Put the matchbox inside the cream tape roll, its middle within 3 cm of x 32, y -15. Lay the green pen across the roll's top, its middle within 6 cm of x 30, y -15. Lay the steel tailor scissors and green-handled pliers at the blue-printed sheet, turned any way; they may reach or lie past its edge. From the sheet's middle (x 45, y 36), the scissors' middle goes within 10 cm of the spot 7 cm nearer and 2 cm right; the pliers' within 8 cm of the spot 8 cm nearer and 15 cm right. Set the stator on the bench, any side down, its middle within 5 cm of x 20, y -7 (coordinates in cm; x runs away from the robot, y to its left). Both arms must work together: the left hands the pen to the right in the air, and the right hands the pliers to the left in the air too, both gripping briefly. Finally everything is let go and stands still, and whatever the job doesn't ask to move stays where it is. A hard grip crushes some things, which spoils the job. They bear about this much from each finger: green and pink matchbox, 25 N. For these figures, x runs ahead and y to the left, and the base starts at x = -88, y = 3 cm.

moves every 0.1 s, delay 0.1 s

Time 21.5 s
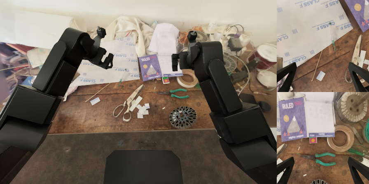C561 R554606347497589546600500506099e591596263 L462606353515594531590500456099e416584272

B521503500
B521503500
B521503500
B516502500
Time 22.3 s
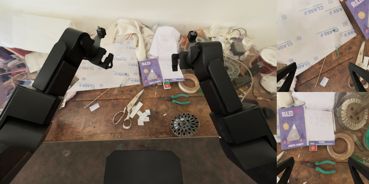C561 R550607343498589546600500505099e586597258 L457608350515594531589500455099e411585269

hold
R501502498499496499500
R501505495499491499500
R505508492498486498500
R509511489498483496500e537483496
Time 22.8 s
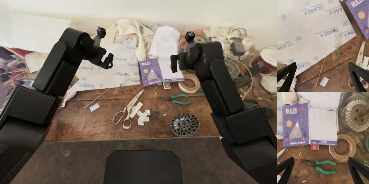C561 R548608342493589545599500515099e589596258 L457608350515594531589500455099e411585269

R509513487498482496500e540479497
R510511488498481494500
R506508490498482497494
R504510490498482497494
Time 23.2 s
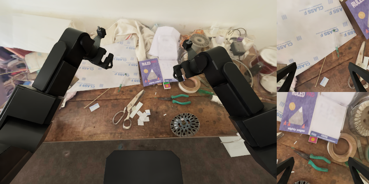C561 R550613337485591539591497541098e602590256 L457608350515594531589500455099e411585269

R508511491498482496494e529474505
R510512491497482496500e531470508
R514509494498482494500
R509509495498483497500
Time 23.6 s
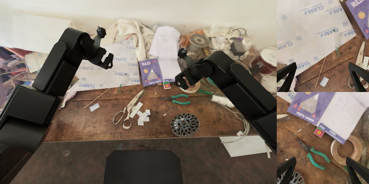C561 R550618333478592532576496565092e611583257 L457608350515594531589500455099e411585269

R506511493498483497500
R509511493497483496500e514478510
R510509494497483496494e514476512
R512509495498483496494
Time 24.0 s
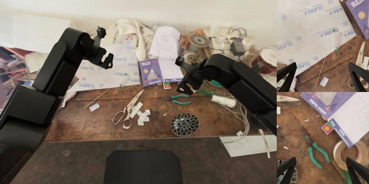C561 R550622328473594522555496583090e615577259 L457608350515594531589500455099e411585269

R509510493498483497495
R509512492497483496500
R509510494498483496500
R510509496498483497500
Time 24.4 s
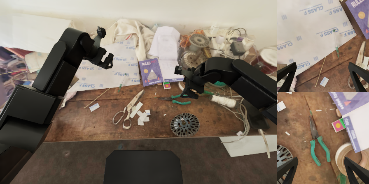C561 R551627324471595511530498595085e618572263 L457608350515594531589500455099e411585269

R511510495498483496495
R511510495498484496495
R505514499499491497500
R501517503
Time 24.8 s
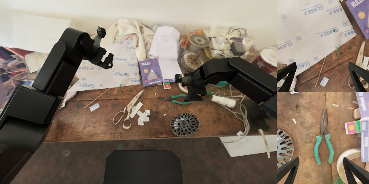C561 R553631320473596502506499600080e617569267 L457608350515594531589500455099e411585269

R499512502
R493511499
R495513499
R496515497
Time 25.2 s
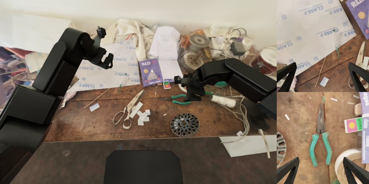C561 R554635322474597503505498600080e616570268 L457608350515594531589500455099e411585269

R497513496
R497511496
R497510497
R496511496
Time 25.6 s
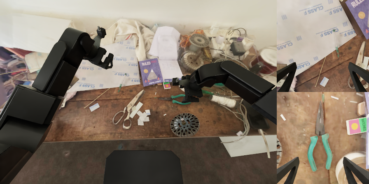C561 R553639323475597503506498600080e614571268 L457608350515594531589500455099e411585269

R496512495
R496510496
R498507496
R499504497
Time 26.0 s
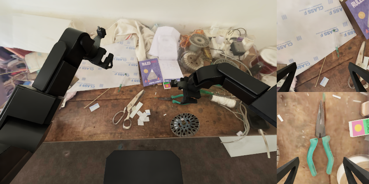C561 R552641322474597503505499600080e613572269 L457608350515594531589500455099e411585269

R499503497
R499503497
R499503496
R499503497
R499502497
R499501499
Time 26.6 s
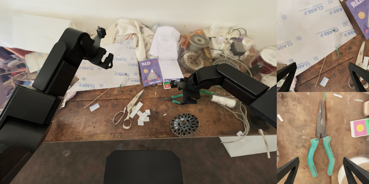C561 R552642322475597502505499600080e613573269 L457608350515594531589500455099e411585269

R499500499
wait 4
R497503498
R494508497
R493511496
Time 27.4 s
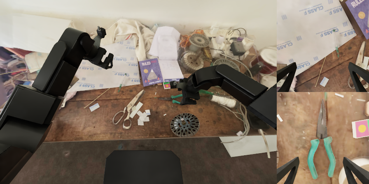C561 R552644321475597502505499600080e612573269 L457608350515594531589500455099e411585269

R496510498
R499508501
R501507501
R500507500
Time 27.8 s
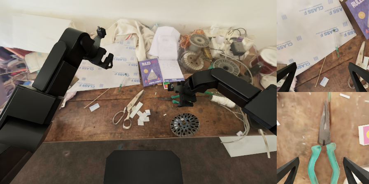C561 R550648321474597502505499600080e610575269 L457608350515594531589500455099e411585269

R499506500
R500505500
R500503501
hold
